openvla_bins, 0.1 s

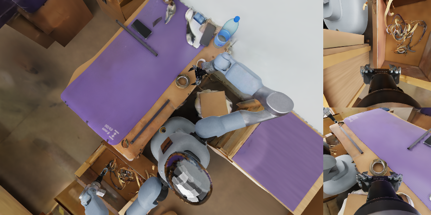R 211 -223 1046, -49 15 86, -16 -98 8, 103. L -503 546 1247, 5 -32 95, -59 75 29, 92. Camera 1739, 0 -8 -100

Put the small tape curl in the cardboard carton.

128 128 128 128 128 128 255 123 112 98 132 118 130 226
